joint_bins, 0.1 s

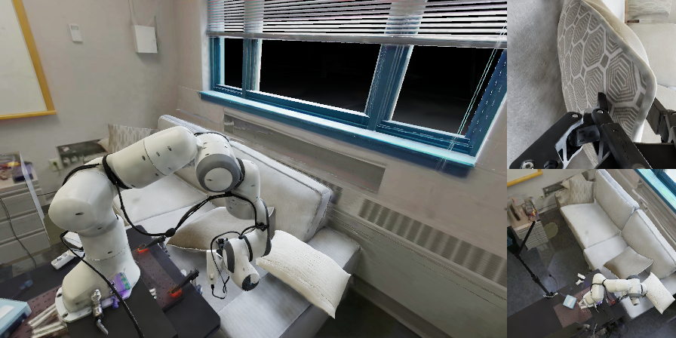R joints -34 62 5 -118 75 115 -81, 425 28 225, 27 90 -35, 24 29 93, 38. Camera -98 -675 1058, 65 62 -44, 71 -70 5

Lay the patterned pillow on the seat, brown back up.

127 135 125 140 120 122 131 4
